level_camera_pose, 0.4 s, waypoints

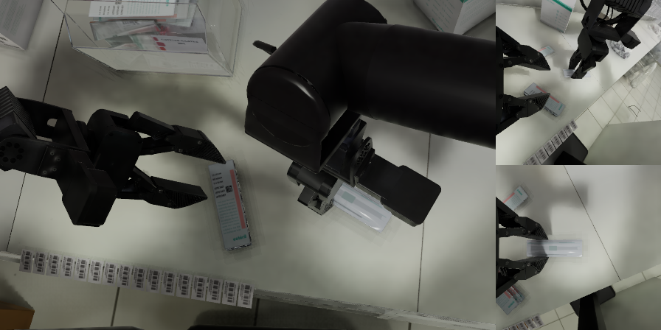R -21 813 180, 1 100 -1, -55 0 -83, 36. L -175 726 183, 67 74 -4, -53 44 -72, 49. Camera 856, -16 95 25, 99 17 0
R495703295501600499445500417036 L456682296567574496447544428049

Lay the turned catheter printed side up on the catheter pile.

R492694296487599501449494414031 L452675299595532495486526404050
